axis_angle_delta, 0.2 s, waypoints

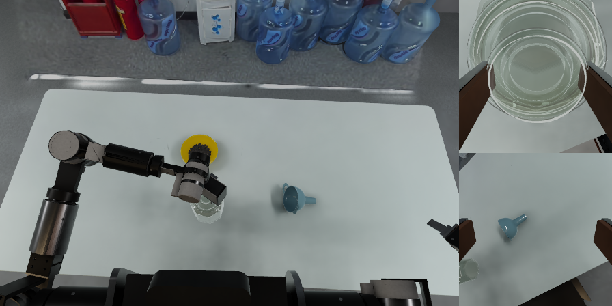R 173 -531 473, 58 4 -81, -50 -77 -40, 74. L 355 33 161, -1 0 -100, -56 -83 0, 52. Camera 30 -46 1162, 44 0 -90, 2 -100 1

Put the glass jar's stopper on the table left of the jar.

left position: 0.0 0.0 0.0; rotation: -0.92 -0.18 -0.36 0.1; gripper: 1.1
